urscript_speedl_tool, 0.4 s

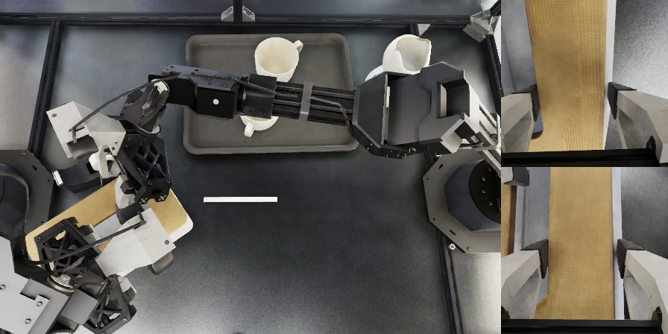R -202 546 110, -48 69 -55, -56 25 79, 48. L -208 551 8, -15 97 19, 55 24 -80, 49. Camera 691, 2 96 28, 100 -2 0

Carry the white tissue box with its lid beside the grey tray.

speedl(in_tool([0.006, 0.040, -0.131, -0.40, 0.13, 0.41]), a=5) # right
rq_move(236) # right
speedl(in_tool([0.043, -0.118, -0.060, -0.01, 0.13, 0.57]), a=5) # left
rq_move(224) # left
